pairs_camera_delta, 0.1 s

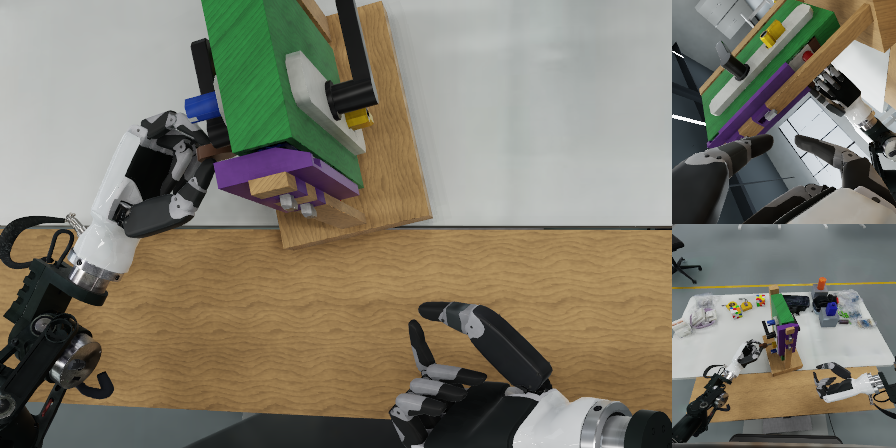R 64 71 645, -61 -72 32, -31 59 74, 17, tips -4 117 203, -4 155 208, -13 120 143, -34 125 144, -52 130 146. L -110 -62 743, 85 -21 -49, -14 -97 17, 10, tips 10 120 204, 12 152 207, 20 119 144, 41 125 145, 59 131 146. Camera 859, -21 -8 -97

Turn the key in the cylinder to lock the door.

R: grip=+7 thumb thumb_x=+0 thumb_y=+1 thumb_z=+0 index index_x=+0 index_y=-1 index_z=+0 | L: position x=+3 y=-1 z=+0 rotation rx=-0.1 ry=-0.1 rz=+0.1 grip=-10 thumb thumb_x=+0 thumb_y=-1 thumb_z=+0 index index_x=+0 index_y=+0 index_z=+0 middle middle_x=+0 middle_y=+0 middle_z=+0
